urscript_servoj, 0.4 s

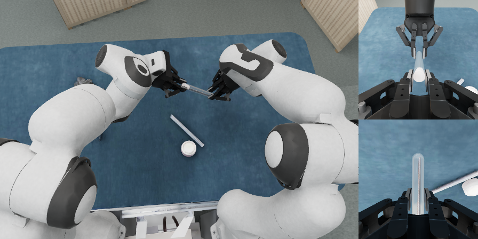R joints -44 15 42 -133 31 135 13, 497 -171 125, -6 53 -85, -99 -10 0, 21. L joints -12 2 -10 -134 -68 138 70, 485 -51 220, 8 -70 -71, -99 -11 0, 19. Camera 15 -27 1162, 34 -1 -94, -1 -100 1
servoj([-0.7621, 0.2625, 0.7376, -2.3172, 0.5457, 2.3490, 0.2271]) # right
rq_move(193) # right
servoj([-0.2138, 0.0351, -0.1744, -2.3447, -1.1854, 2.4150, 1.2132]) # left
rq_move(197) # left

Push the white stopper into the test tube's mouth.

servoj([-0.7635, 0.2632, 0.7392, -2.3168, 0.5447, 2.3496, 0.2280]) # right
rq_move(255) # right
servoj([-0.2283, 0.0759, -0.1891, -2.3257, -1.2113, 2.4456, 1.2292]) # left
rq_move(255) # left
